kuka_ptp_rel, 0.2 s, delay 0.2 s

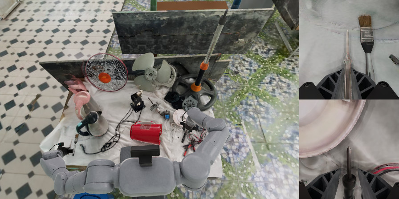R joints -19 -47 -35 -61 159 36 -34, 382 -320 16, -13 6 -99, -44 -90 0, 24. L joints 94 -41 -103 -36 -15 12 -46, 286 628 15, 53 -1 -85, 0 -100 1, 10. Camera -96 -20 1329, 52 -1 -85, -4 -100 -2

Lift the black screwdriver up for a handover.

R: PTP_REL {A1 -0.01, A2 0.05, A3 -0.03, A4 -0.11, A5 -0.04, A6 -0.08, A7 -0.01}
R: GRIP(0.0)
L: PTP_REL {A1 0.09, A2 0.05, A3 -0.04, A4 -0.21, A5 0.00, A6 0.20, A7 -0.01}
L: GRIP(26.1)
